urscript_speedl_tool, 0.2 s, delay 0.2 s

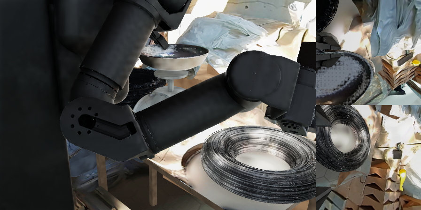R 322 300 629, 43 58 69, 85 0 -53, 107. L 24 230 1193, 67 69 -28, 15 -49 -86, 8. Camera 540, 0 37 93, 100 0 0

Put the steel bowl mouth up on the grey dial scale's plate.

speedl(in_tool([0.000, 0.000, 0.000, 0.00, 0.00, 0.00]), a=5) # right
rq_move(0) # right
speedl(in_tool([-0.026, -0.029, 0.029, 0.00, -0.01, 0.01]), a=5) # left
rq_move(255) # left
